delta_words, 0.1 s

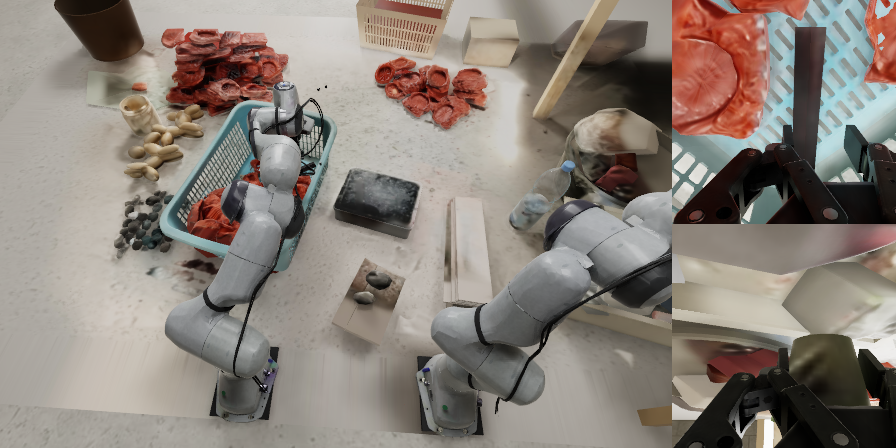R 916 919 583, 0 74 68, -100 -1 2, 58. L -174 1076 1000, 0 100 0, -50 0 87, 46. Camera 1167, -1 85 53, 100 1 0

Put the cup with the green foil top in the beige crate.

R right 69 down 61 away 17 tipaway 1 ccw 1 tipright 1 close 40 L down 1 tipaway 0 open 1
